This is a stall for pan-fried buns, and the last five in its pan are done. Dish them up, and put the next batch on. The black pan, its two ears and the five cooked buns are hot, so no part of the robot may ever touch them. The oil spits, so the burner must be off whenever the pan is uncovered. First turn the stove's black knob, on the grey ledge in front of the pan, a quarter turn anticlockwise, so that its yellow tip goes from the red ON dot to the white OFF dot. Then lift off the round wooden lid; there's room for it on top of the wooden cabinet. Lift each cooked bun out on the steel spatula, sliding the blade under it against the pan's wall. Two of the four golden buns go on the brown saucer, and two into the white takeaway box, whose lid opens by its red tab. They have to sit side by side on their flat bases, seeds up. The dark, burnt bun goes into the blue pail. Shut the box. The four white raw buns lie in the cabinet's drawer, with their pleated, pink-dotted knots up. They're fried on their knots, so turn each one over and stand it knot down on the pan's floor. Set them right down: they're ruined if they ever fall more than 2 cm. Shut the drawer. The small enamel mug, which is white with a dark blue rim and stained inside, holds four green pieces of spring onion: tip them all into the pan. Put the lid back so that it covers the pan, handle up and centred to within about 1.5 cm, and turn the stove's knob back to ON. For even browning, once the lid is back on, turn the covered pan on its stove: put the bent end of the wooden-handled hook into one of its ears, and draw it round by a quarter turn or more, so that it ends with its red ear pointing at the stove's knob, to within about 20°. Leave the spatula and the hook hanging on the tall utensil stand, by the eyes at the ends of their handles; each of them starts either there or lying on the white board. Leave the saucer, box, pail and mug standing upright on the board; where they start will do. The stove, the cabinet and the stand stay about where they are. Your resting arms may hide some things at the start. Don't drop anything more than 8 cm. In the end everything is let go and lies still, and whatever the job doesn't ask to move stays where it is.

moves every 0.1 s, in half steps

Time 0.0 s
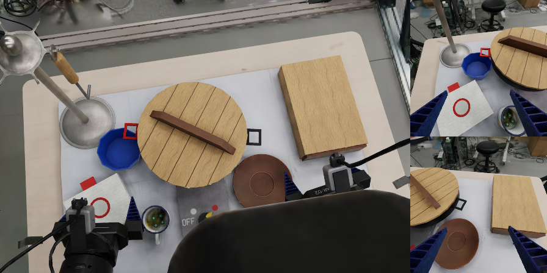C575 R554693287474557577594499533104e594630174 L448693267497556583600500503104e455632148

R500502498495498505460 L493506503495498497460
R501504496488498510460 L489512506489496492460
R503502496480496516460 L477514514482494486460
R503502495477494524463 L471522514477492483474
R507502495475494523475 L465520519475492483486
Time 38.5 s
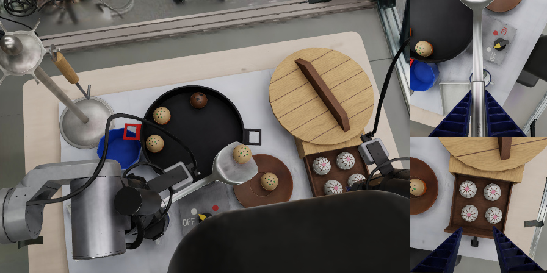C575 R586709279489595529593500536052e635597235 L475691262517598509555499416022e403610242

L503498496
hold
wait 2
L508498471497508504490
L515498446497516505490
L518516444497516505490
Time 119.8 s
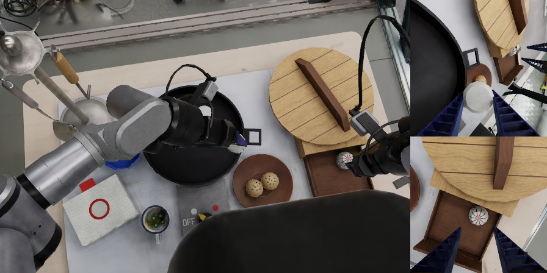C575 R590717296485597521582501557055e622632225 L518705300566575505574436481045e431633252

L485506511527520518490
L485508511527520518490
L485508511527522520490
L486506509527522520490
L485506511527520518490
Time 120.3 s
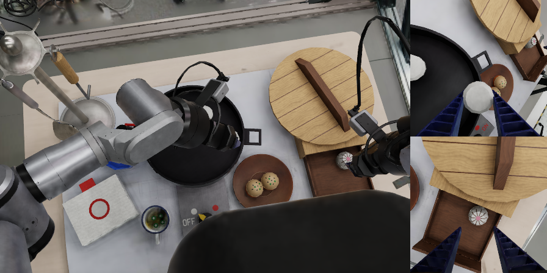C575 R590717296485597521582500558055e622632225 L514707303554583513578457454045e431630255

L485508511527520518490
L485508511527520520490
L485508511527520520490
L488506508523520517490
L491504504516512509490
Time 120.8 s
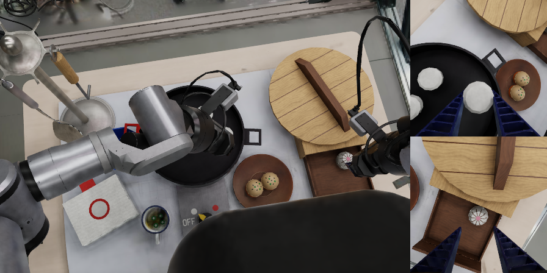C575 R590717296485597521582500558055e622632225 L511709306544587523573481435045e430628256

L493502505514510509490
L491504506514512511490
L491504506516514511490
L495502505511510506490
L496502501509508506490
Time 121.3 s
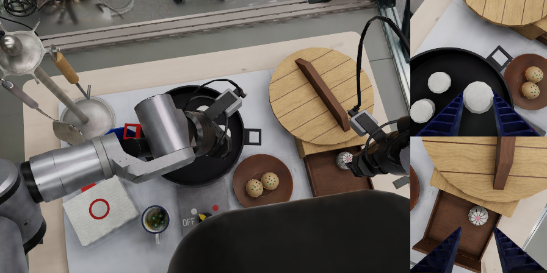C575 R590717296485597521582500558055e622632225 L509710308539587530568495427045e430628256

L493504505513508509490
L496502501509506506490
hold
hold
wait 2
R500508502 L498518500
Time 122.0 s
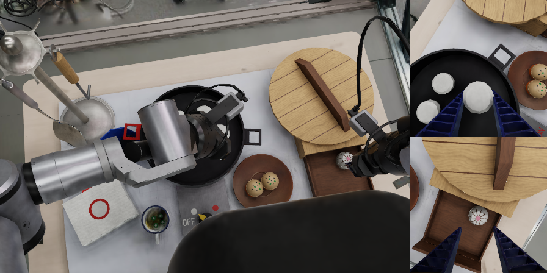C575 R590717296485597521582500558055e622632226 L509711308538587533565500424045e430628256

R499516504 L498534500
R497532504 L498556500
R495546505 L500566500
R495552503 L498550500
R497552505 L498530500
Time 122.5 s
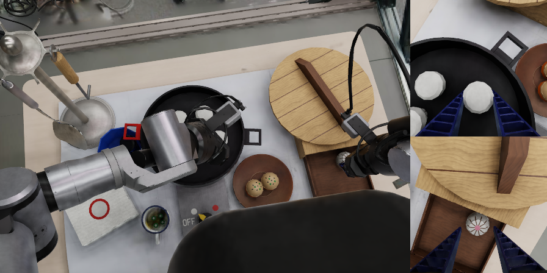C575 R589727297485597521581500558055e619636227 L508723308537587533565500424045e433633254

R497538504 L500510502500500500514
R498526502 L500504500500500500512
R500512502500500500460 L500500502500500500510
R500506500500500500460
R498500500500500500460
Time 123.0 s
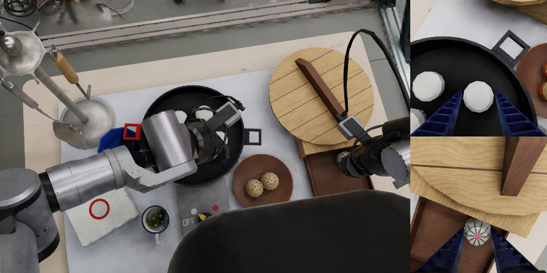C575 R589731298485597521581500558044e617638228 L508724308537587532565500424055e434633254

R498500500500500500460
R498500500500500500460
L498480498
L495458495
R500482498 L495436493496498497507
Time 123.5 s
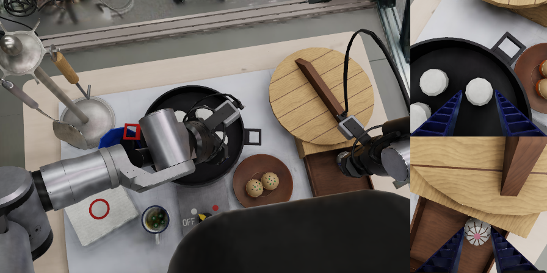C575 R589731297485597520581501558044e617638228 L507719307537587532566499425057e432631254

R501464496 L498428491491494494507e472482498
R501442496502502502490 L507448493484490489500e486492499
R495432493503504507490 L514474493477486483500
R496454497 L505492497486490491500
R482470496501504515490 L506490501486488491500
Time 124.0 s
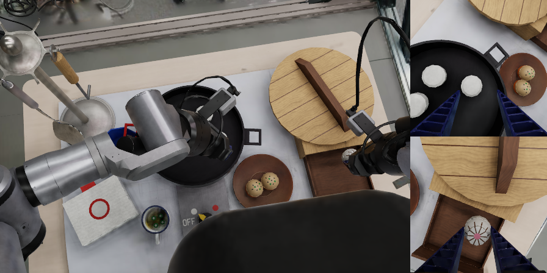C575 R587719296481596522583504556044e621634224 L509710305543587522571482432062e429629254

R464470495500508529490 L511488494477484485500
R460468498501510533490 L513486498473482484500
R458472497503512533490 L513488498473482484500
R454474497503512535490 L513488497473482482500
R456474495501512535490 L511488496473482482500
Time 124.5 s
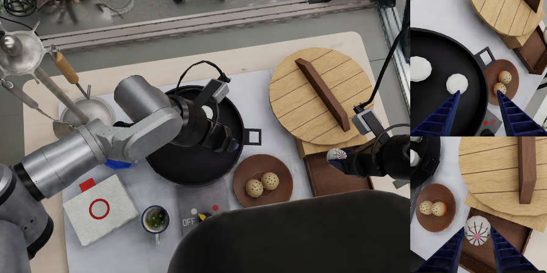C575 R575711295454585526582529550044e621634218 L512707303554584509576457451062e431629255

R458474497501514535490 L511490494473482484500
R458474497501514535490 L513490495473482484500
R458474497501512535490 L513490495471482484500
R458474497503512535490 L513490495471482484500
R458474497501514535490 L513488495473482482500
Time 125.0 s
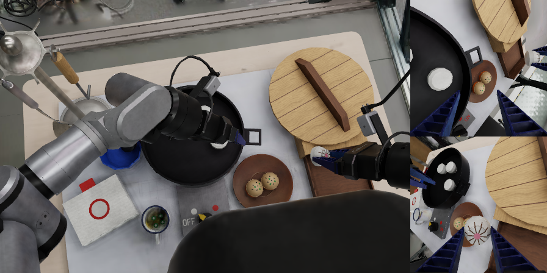C575 R563704294432566532573554542044e616638211 L516703301565576497573436477062e434632255

R458474495501514535490 L511490494473482482500
R458474497501512533490 L511490494471482484500
R458476497501512535490 L514490493471482484500
R456474497501512535490 L514488493473482484500
R456476495501512535490 L512490492471482484500
